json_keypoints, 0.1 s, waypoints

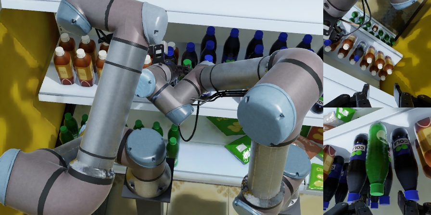R 347 141 731, 77 -31 -56, 37 93 0, 54. L 240 384 1037, 40 27 -88, -56 83 0, 45. Camera -579 100 1792, 57 6 -82, 11 -99 0
{"right": {"points": [254.6, 177.5, 797.8, 333.4, 106.1, 730.9, 360.7, 175.0, 730.6]}, "left": {"points": [192.3, 352.0, 1141.6, 221.9, 411.5, 1036.5, 258.6, 357.4, 1036.5]}}

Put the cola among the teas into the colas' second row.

{"right": {"points": [292.5, 226.1, 805.5, 377.0, 162.6, 737.8, 397.8, 233.2, 737.5]}, "left": {"points": [191.9, 352.2, 1141.4, 221.5, 412.0, 1036.4, 258.7, 357.9, 1036.6]}}
